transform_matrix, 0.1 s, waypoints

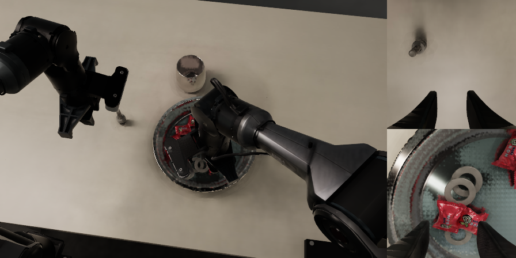R 244 -27 58, 4 -3 -100, 85 53 2, 44. L 274 228 132, -1 0 -100, -100 4 1, 27. Camera -13 -19 741, 42 6 -91, 13 -99 0
right matrix: -0.532 0.846 0.038 0.244 0.845 0.533 -0.028 -0.027 -0.044 0.017 -0.999 0.058; gripper: 0.044
left matrix: -0.037 -0.999 -0.009 0.274 -0.999 0.037 -0.001 0.228 0.002 0.009 -1.000 0.132; gripper: 0.027

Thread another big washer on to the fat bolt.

right matrix: -0.531 0.847 0.027 0.240 0.846 0.532 -0.028 -0.014 -0.038 0.009 -0.999 0.060; gripper: 0.043
left matrix: -0.047 -0.999 -0.004 0.275 -0.999 0.047 0.007 0.227 -0.006 0.004 -1.000 0.132
